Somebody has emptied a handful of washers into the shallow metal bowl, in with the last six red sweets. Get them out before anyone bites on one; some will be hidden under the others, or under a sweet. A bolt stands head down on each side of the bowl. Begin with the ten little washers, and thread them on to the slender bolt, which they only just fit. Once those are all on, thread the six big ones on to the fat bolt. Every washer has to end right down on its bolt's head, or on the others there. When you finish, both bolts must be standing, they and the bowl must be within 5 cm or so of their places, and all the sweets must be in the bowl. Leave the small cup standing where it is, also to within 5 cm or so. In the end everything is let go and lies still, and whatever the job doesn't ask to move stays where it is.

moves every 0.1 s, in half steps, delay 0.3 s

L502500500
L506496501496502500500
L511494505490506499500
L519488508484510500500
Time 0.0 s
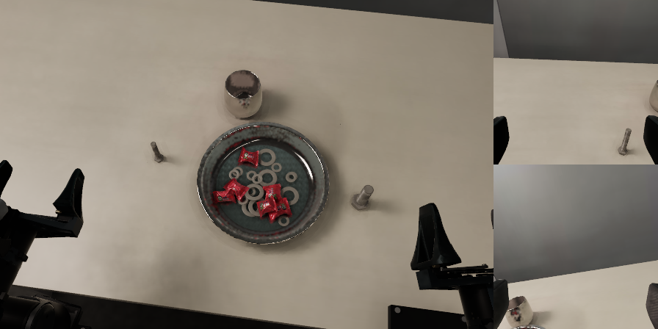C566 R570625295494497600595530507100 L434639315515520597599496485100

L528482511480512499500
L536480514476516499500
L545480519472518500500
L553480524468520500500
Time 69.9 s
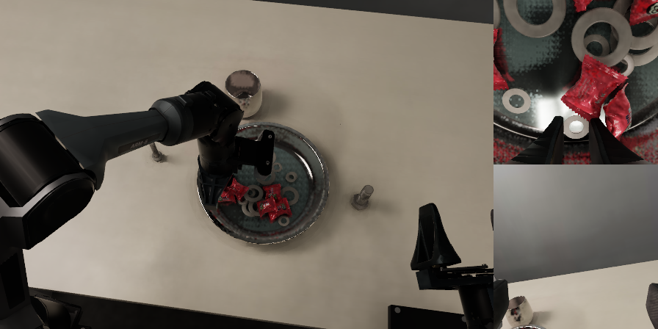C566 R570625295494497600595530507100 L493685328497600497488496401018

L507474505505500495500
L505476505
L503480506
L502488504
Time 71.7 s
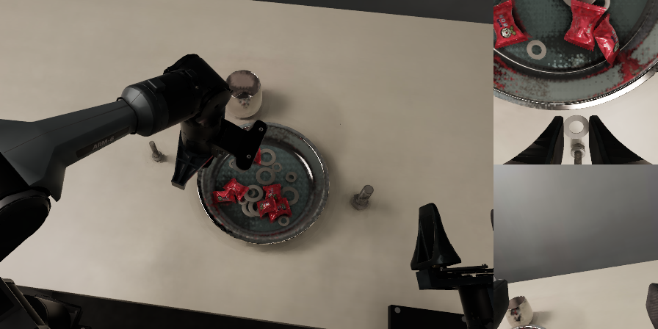C566 R570625295494497600595530507100 L485668333490599508458503409018

L449496510502522514500
L449496510500524514500
L457498509500520512500
L467508508499512508500
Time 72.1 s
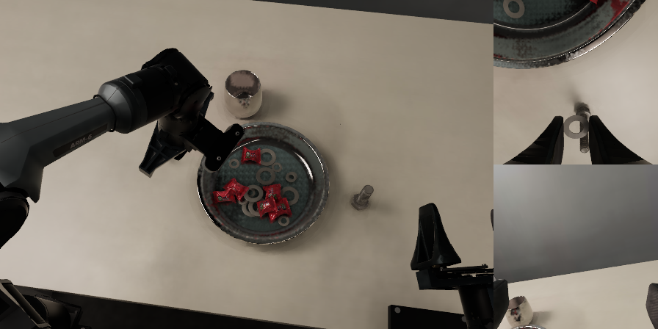C566 R570625295494497600595530507100 L475666336484598513444501417018

L473516507499506506500
L479520507
L485518508
L487518508
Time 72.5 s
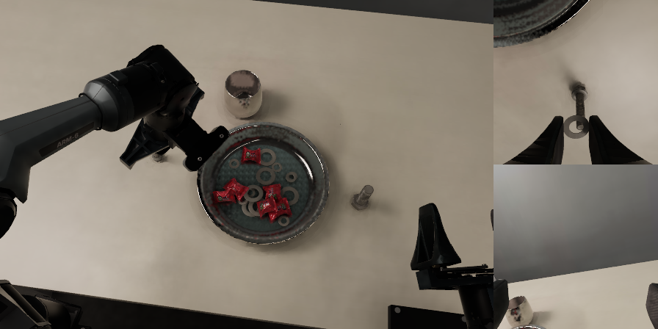C566 R570625295494497600595530507100 L469665337481597514436499423018

L485520510
L483524510
L487524508
L490522503
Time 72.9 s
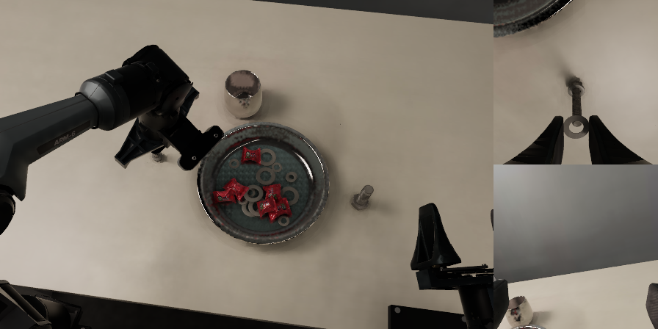C566 R570625295494497600595530507100 L467666338480597514437499423018

L492520501
L492518501
L492518501
L494518499
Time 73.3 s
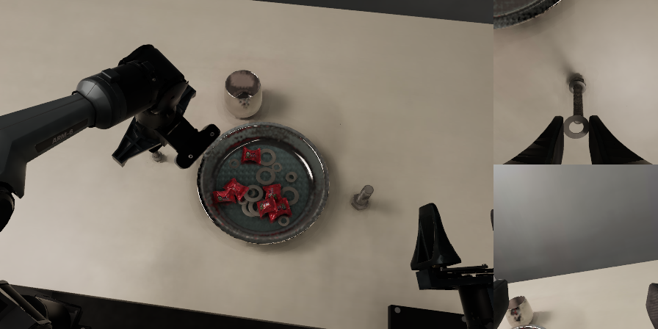C566 R570625295494497600595530507100 L466667339481597515436499423018

L496514499
L496508500
hold
hold
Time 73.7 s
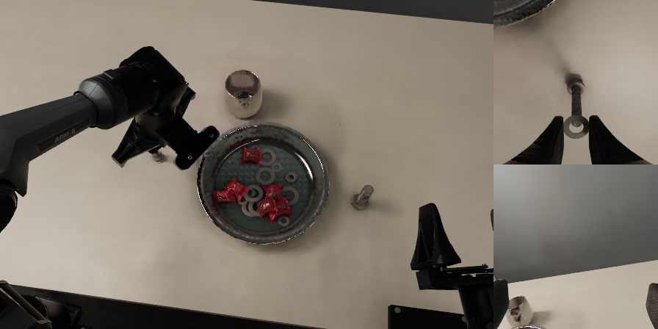C566 R570625295494497600595530507100 L466669339480597514436498423018

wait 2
L498504502
L497508504
L495510505
L495510505
L495508505
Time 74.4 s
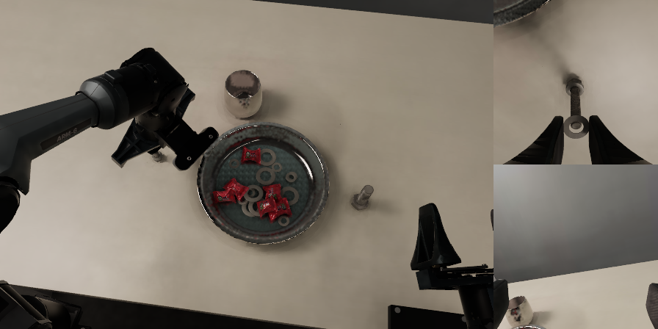C566 R570625295494497600595530507100 L465669340480597514436498423018

L495508507
L495506507
L493506507
L495506505
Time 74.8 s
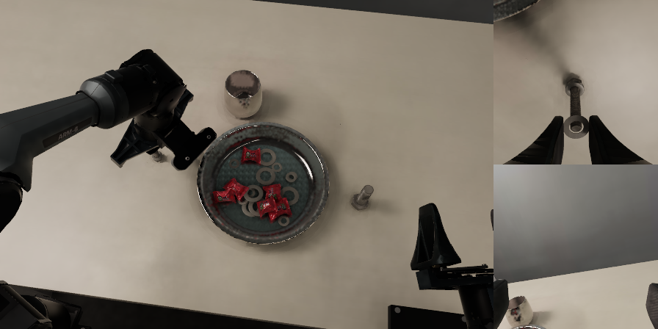C566 R570625295494497600595530507100 L464671340479597514436498423018

L495506505
L496504502
L498504502
L500504500
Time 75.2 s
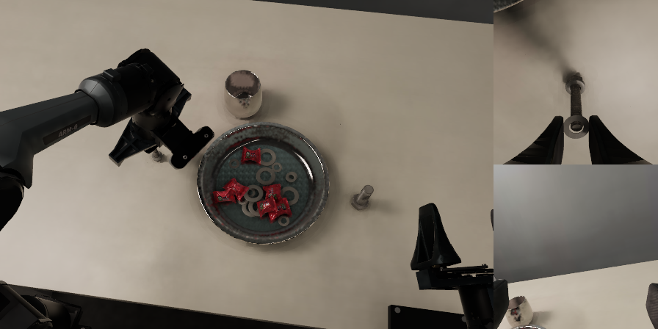C566 R570625295494497600595530507100 L463672341480597514436498423018

L502506498
L502508498
L504510498
L502508500
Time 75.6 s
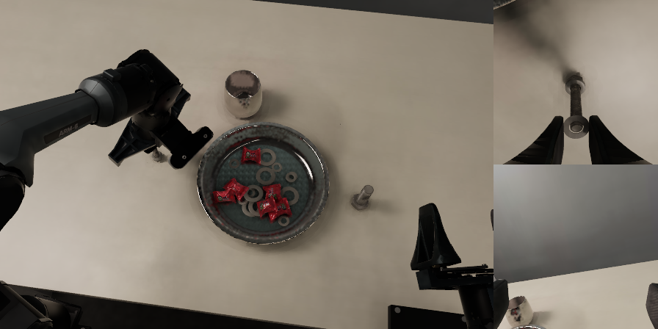C566 R570625295494497600595530507100 L463673342480597514436498423018

L502504500
hold
hold
hold
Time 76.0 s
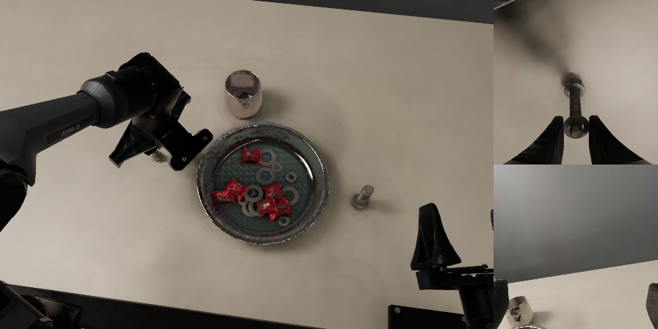C566 R570625295494497600595530507100 L463674342479597514435497424018

L502508500
L502516500
L502526500
L502530500
L502530500
L502528500
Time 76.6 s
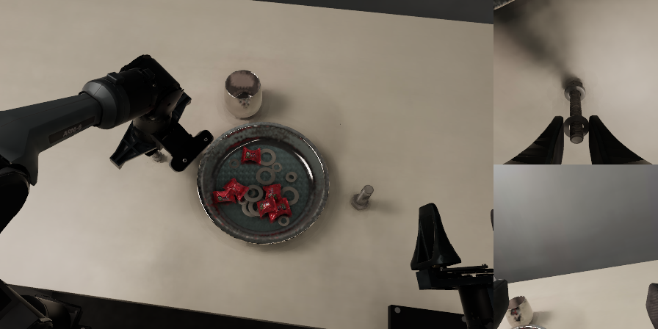C566 R570625295494497600595530507100 L463676342479597514436497423018

L502516500500500500514
L502508500500500500509
hold
hold
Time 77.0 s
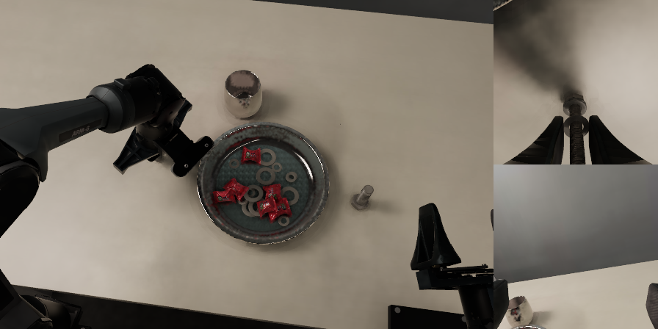C566 R570625295494497600595530507100 L463680342479597514436497423020

hold
hold
hold
L509480493
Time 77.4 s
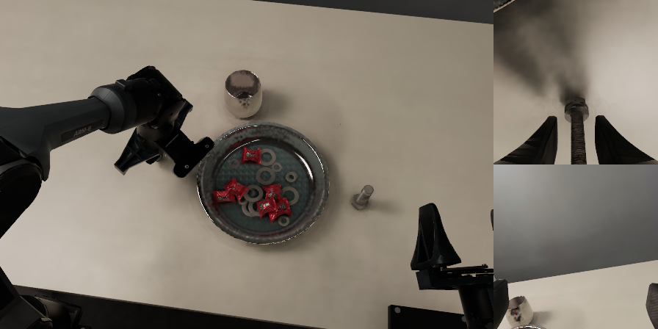C566 R570625295494497600595530507100 L463681342480597514436498423027

L518462486
L535444477500498498500
L549428474501494496500
L568448481499482488500
L581472488496472480500
L590492495493464477500
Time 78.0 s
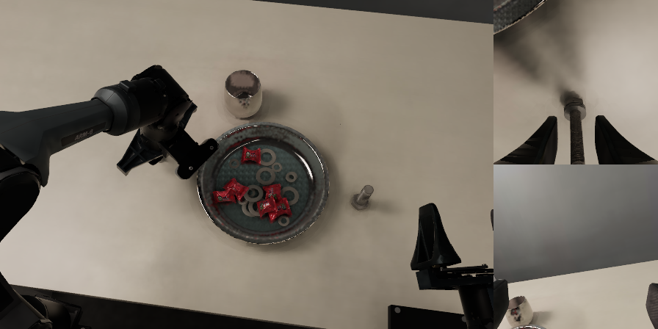C566 R570625295494497600595530507100 L466677340478597514435496424027

L592504494489462477500
L564504492490474485500
L558502493490476485500
L554502493490476487500
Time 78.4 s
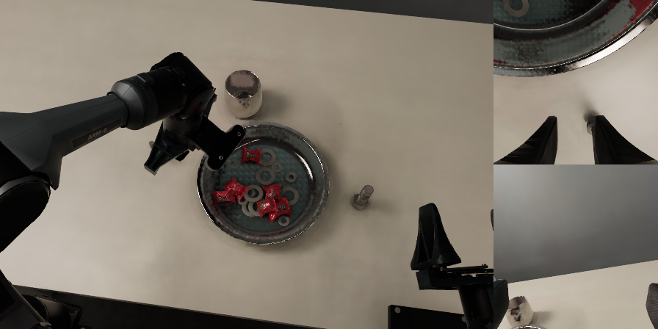C566 R570625295494497600595530507100 L478673339485598511446501416027

L556502497492476487500
L542500495493484491500
L535498494493486491500
L533496494493488493500
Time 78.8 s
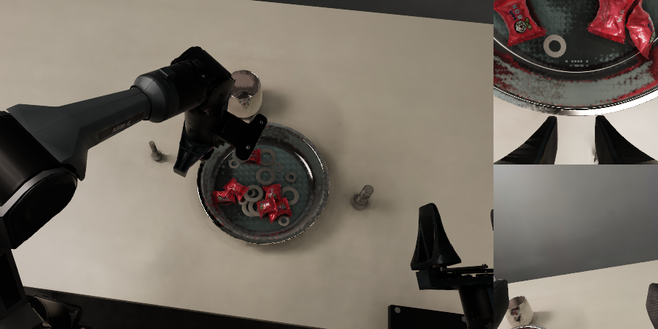C566 R570625295494497600595530507100 L488675339492600505460501408027

L534496496493486493500
L532496496495488493500
L528496495495490493500
L526496495495492493500
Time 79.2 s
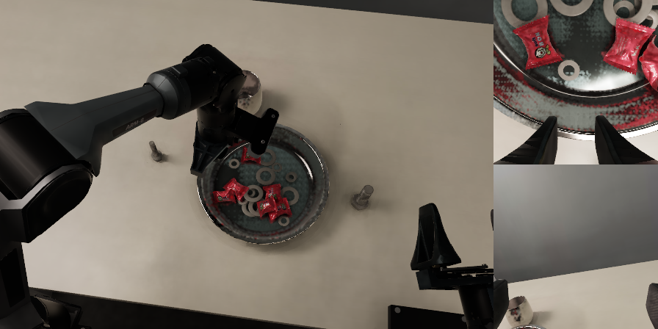C566 R570625295494497600595530507100 L492676339494600503465501406027

L526496495495492493500
L526494495495490493500
L522494495495492495500
L515492494496496497500
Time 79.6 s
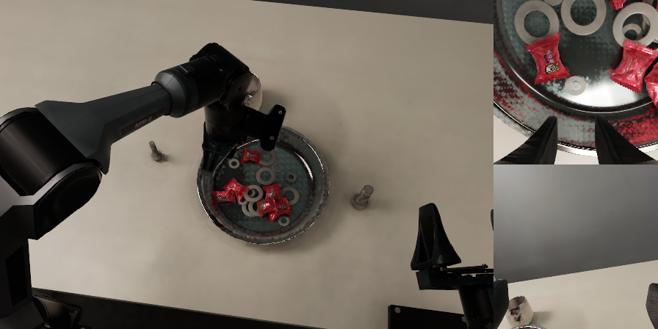C566 R570625295494497600595530507100 L496676339497600501470500405027

L509492495
L507492495
L507492495
L507494495
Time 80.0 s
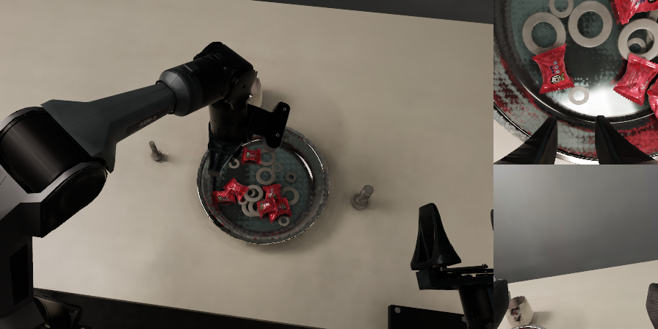C566 R570625295494497600595530507100 L498676339498600500473499404027

L505494495
L504496498
L502496500
L502498500
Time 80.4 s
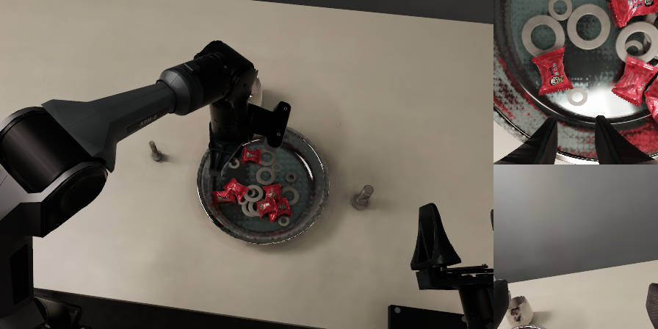C566 R570625295494497600595530507100 L498676339499600499474499404027

hold
hold
L502510500
L502520498
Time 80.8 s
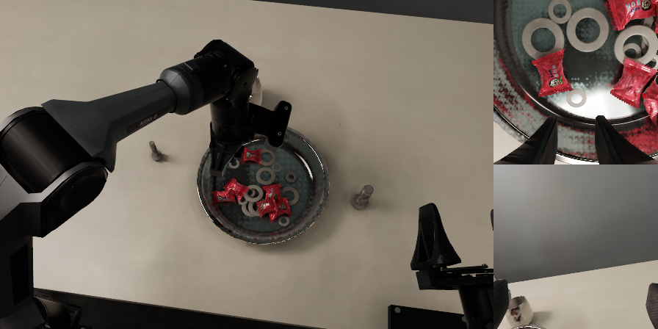C566 R570625295494497600595530507100 L499676339499600499474498404027

L504530498
L502538498
L502540498
L500540500
L500540500
L500540500
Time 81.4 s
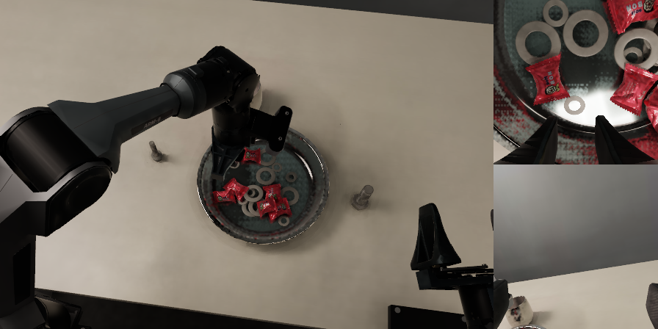C566 R570625295494497600595530507100 L499679338499600498473498404027

L500534500
L500526500
L500520500
L498518498
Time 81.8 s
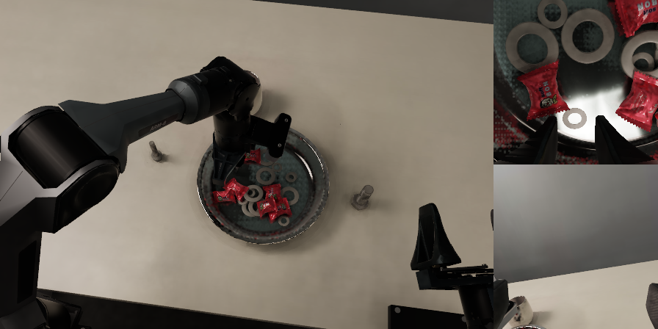C566 R570625295494497600595530507100 L499685338499600498473498404027

L498516498
L498514498
L498512500
L498512498
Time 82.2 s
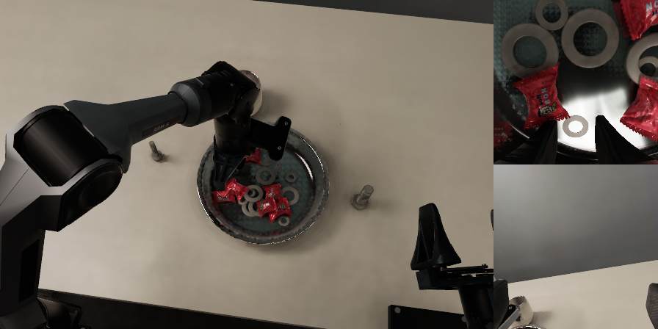C566 R570625295494497600595530507100 L499686338499600498473498404027

L498512498
L498512498
L498510498500500500485
L498510498500500500485
L498510498500500500492
L498510498500500500495
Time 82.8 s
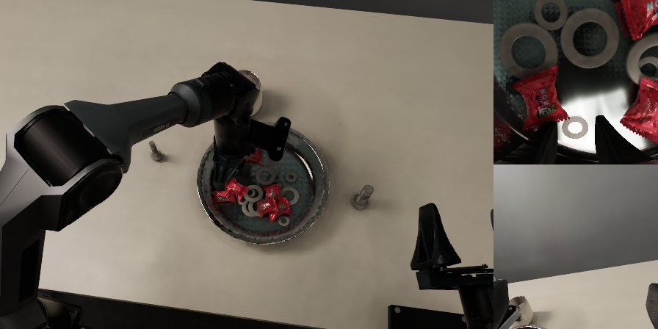C566 R570625295494497600595530507100 L499686338499600498473498404024

L498508498500500502495
L498508498500500502495
L498508498500500502505
L498508498
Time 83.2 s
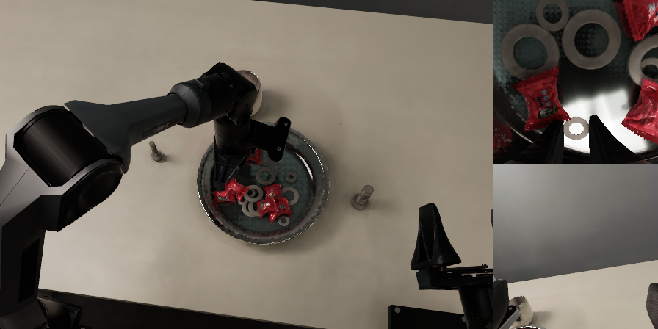C566 R570625295494497600595530507100 L499687338500600499473499404018

L498502498
L498494498
L498474498
L498456496
L498458498
L500462502
L503468508
L503472508
L503474508
L501478508
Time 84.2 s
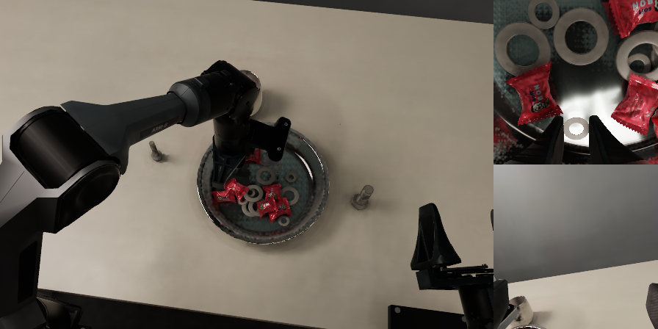C566 R570625295494497600595530507100 L499685337498600497473497404018

L501488506
L498494502
hold
hold
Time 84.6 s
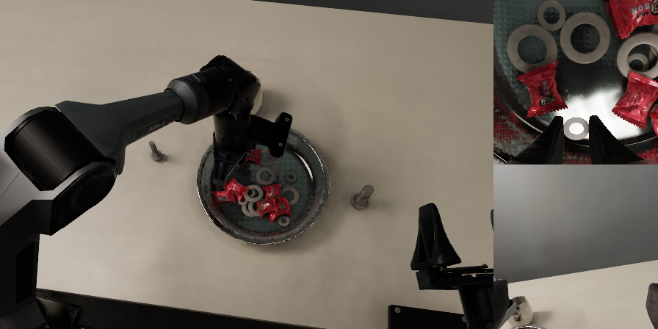C566 R570625295494497600595530507100 L499682338499600499473498404018

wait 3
L488468500503512506500
L478434499507524511500
L454432500510532515500
L433446498510534517500
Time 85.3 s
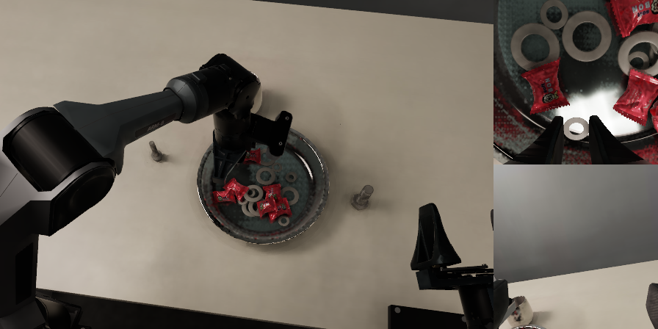C566 R570625295494497600595530507100 L499681338499600499473499404018

L431470499508528515500
L421486496506526517500
L413490497506528517500
L419490500506526515500
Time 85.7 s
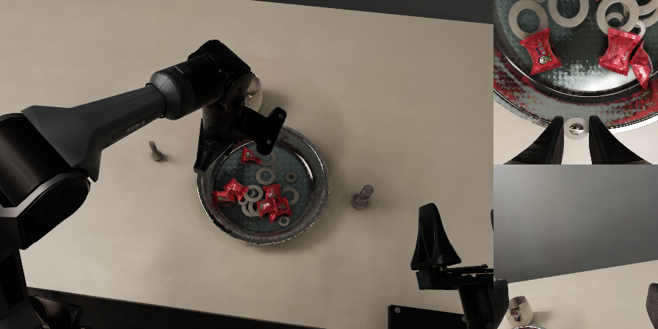C566 R570625295494497600595530507100 L493670338493600505459502409018

L426490503506524513500
L434492504506522513500
L442494503503520512500
L450496504503518510500
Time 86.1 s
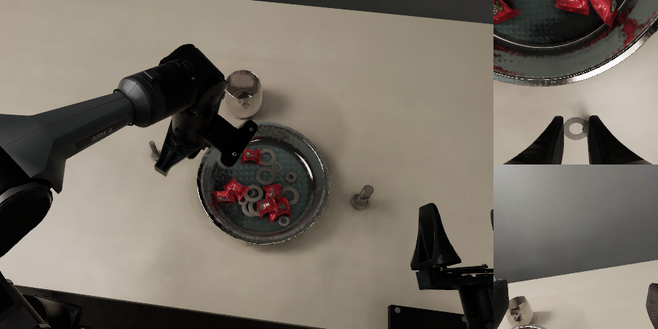C566 R570625295494497600595530507100 L478667336484598510446499416018

L464498504503514506500
L473508509502510504500
L481514510
L483518512
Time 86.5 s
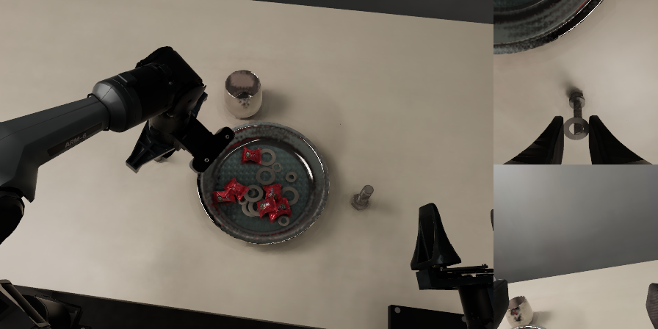C566 R570625295494497600595530507100 L471666336479597513439498421018

L487516510
L487516510
L487518510
L487520512
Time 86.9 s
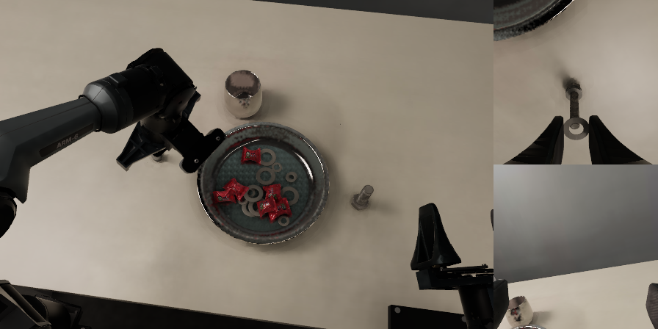C566 R570625295494497600595530507100 L468666337479597515437498422018

L489520509
L493518505
L494518503
L494516501
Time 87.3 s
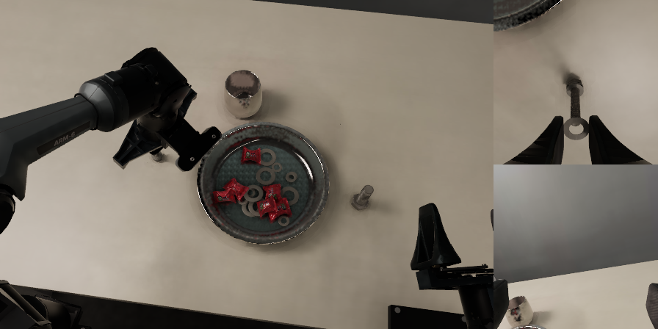C566 R570625295494497600595530507100 L466667339480597515437499422018

L494516501
L496516500
L496512500
L498508500
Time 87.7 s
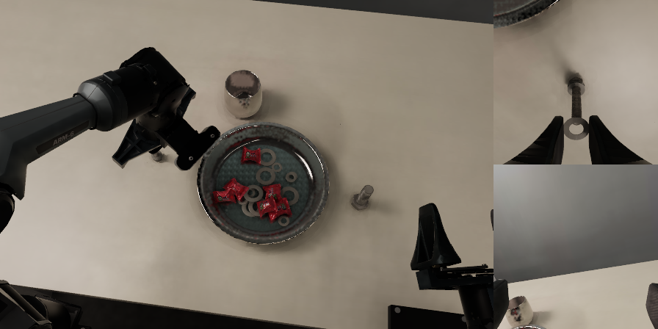C566 R570625295494497600595530507100 L466667339480597516437499423018

hold
hold
hold
hold
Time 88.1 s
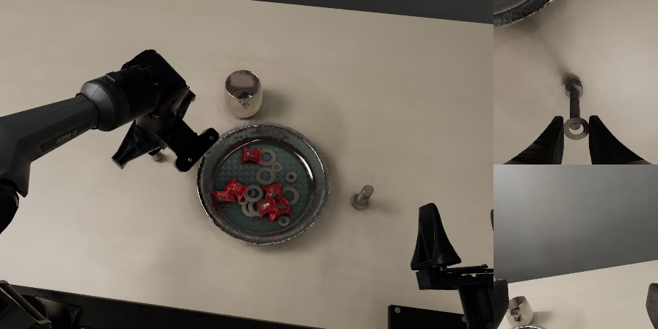C566 R570625295494497600595530507100 L465669339479597515436498423018

L499504504
L497508506
L495510509
L495510507
L493508507
L493508505
L493506507
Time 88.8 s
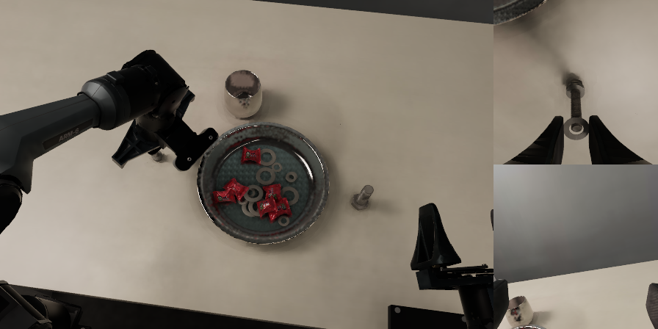C566 R570625295494497600595530507100 L465670340479597515436498423018

L495506505
L495506505
L495506505
L496506502
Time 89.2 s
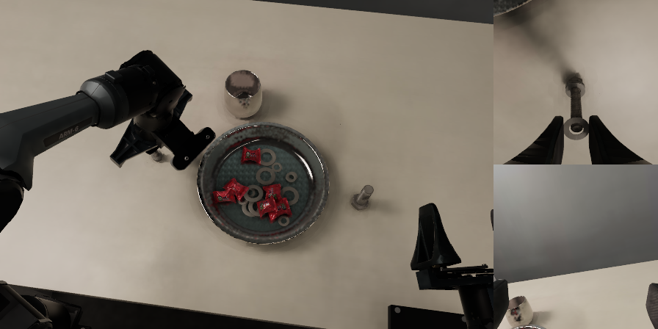C566 R570625295494497600595530507100 L464672341479597515436498423018

L498504502
L502508498
L502506498
L504508498
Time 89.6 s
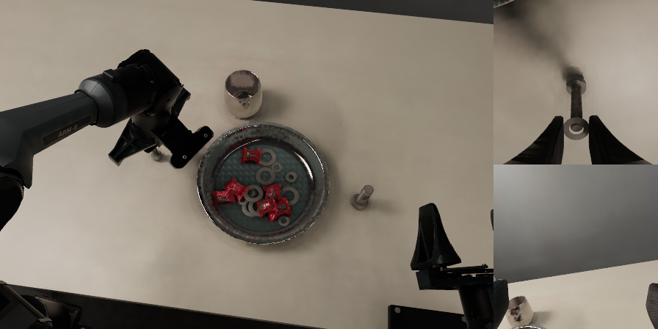C566 R570625295494497600595530507100 L463672342479597515436498423018

L504510498
L504508498
L502504500
hold
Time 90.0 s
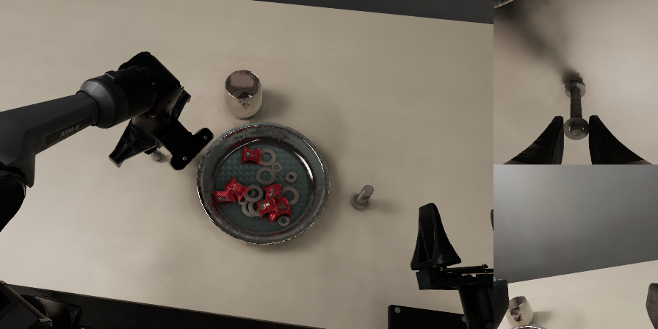C566 R570625295494497600595530507100 L463673342479597515436498423018

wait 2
L504508500
L504516498
L502524498
L502528500
L502526500
